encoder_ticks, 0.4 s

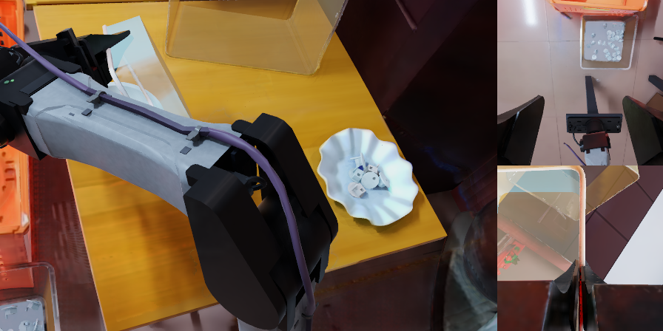R joints 37 113 87 -27 74 -78, 437 -115 234, 71 -66 -23, 56 35 75, 3. L joints 11 85 110 -88 5 10, 270 274 310, 47 -1 -88, -1 -100 0, 87. Camera -6 7 704, 43 -40 -81, -30 -91 29
2473,3334,3038,1742,2886,1164,3,2177,3012,3297,1049,2109,2164,87

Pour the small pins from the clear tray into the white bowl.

2387,3324,3235,1444,2717,1372,0,2177,3012,3297,1049,2109,2164,87
